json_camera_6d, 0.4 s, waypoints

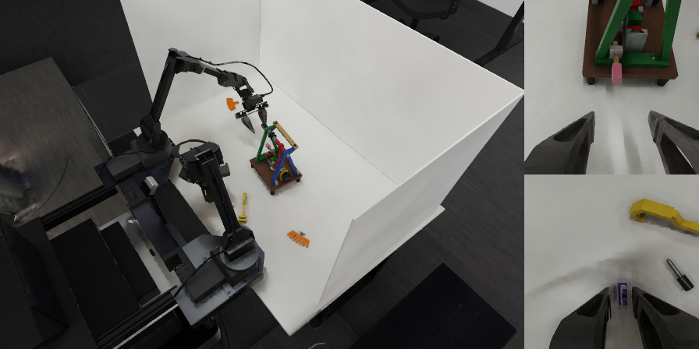R -164 71 1421, 49 41 77, 23 79 -57, 18. L -14 -198 1527, 38 91 14, -87 40 -29, 49. Camera 1231, 0 -58 -81
{"right": {"position": [-0.164, 0.071, 1.421], "rotation": [0.842, -0.455, -0.290, 0.233, 0.791, -0.566], "gripper": 0.018}, "left": {"position": [-0.014, -0.198, 1.527], "rotation": [0.324, 0.008, -0.946, -0.867, 0.404, -0.293], "gripper": 0.049}}

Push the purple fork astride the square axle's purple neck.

{"right": {"position": [-0.163, 0.072, 1.420], "rotation": [0.842, -0.452, -0.295, 0.229, 0.795, -0.562], "gripper": 0.000}, "left": {"position": [-0.014, -0.198, 1.527], "rotation": [0.322, 0.007, -0.947, -0.867, 0.403, -0.292], "gripper": 0.050}}
